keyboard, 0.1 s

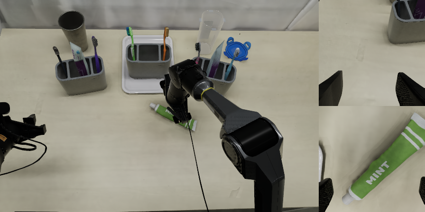R 84 811 379, -3 100 3, 31 4 -95, 98. L -334 688 275, -7 70 72, 100 1 9, 57. Camera 879, 4 90 42, 100 -5 0

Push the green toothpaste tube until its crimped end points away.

R> r1
